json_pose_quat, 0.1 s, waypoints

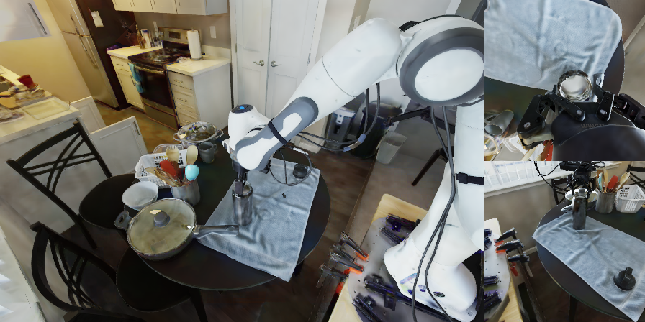R 580 117 205, 0 0 -100, -50 87 0, 88. Camera 196 554 824, 51 -58 -63, -76 -65 -2
{"arm": {"position": [0.580, 0.117, 0.205], "rotation": [0.001, 0.257, -0.966, 0.000], "gripper": 0.088}}

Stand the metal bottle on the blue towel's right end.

{"arm": {"rotation": [0.001, 0.260, -0.966, -0.001], "gripper": 0.048}}
